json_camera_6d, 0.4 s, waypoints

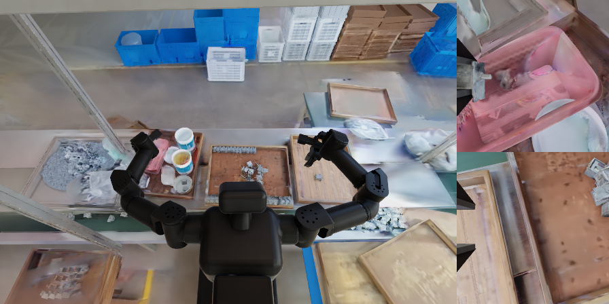R 450 57 1224, -20 60 77, 29 -72 63, 39. L -522 5 1346, -27 28 92, 71 70 0, 25. Camera 1274, -2 -56 -83
{"right": {"position": [0.450, 0.057, 1.224], "rotation": [-0.937, -0.349, 0.025, 0.286, -0.721, 0.632], "gripper": 0.039}, "left": {"position": [-0.522, 0.005, 1.346], "rotation": [0.648, -0.657, 0.384, 0.713, 0.701, -0.002], "gripper": 0.025}}

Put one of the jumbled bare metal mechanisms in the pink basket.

{"right": {"position": [0.450, 0.057, 1.224], "rotation": [-0.937, -0.349, 0.026, 0.286, -0.721, 0.632], "gripper": 0.038}, "left": {"position": [-0.520, 0.041, 1.396], "rotation": [0.647, -0.658, 0.385, 0.714, 0.700, -0.004], "gripper": 0.014}}
